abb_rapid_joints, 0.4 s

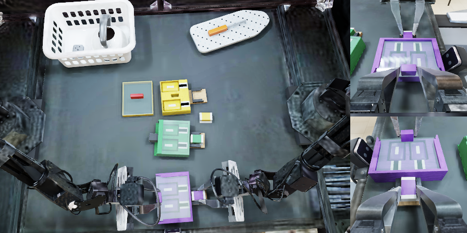R joints 46 19 42 69 -40 -31, -219 -85 33, -1 82 -57, 100 -1 -3, 23. L joints -40 21 34 -72 -35 41, -221 39 49, -1 -82 -57, -100 0 2, 25. Camera -279 -7 831, 34 -2 -94, -6 -100 0
T_ROB_R: MoveAbsJ [45.7,19.2,41.8,68.5,-39.6,-31.1], vmax, fine, tool0;
T_ROB_R: g_MoveTo 22.8;
T_ROB_L: MoveAbsJ [-40.5,20.7,33.7,-72.3,-34.8,40.9], vmax, fine, tool0;
T_ROB_L: g_MoveTo 25.5;

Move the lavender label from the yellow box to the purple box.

T_ROB_R: MoveAbsJ [45.7,19.3,41.6,68.5,-39.5,-31.2], vmax, fine, tool0;
T_ROB_R: g_MoveTo 38.0;
T_ROB_L: MoveAbsJ [-40.6,20.7,33.7,-72.2,-34.9,40.8], vmax, fine, tool0;
T_ROB_L: g_MoveTo 38.7;
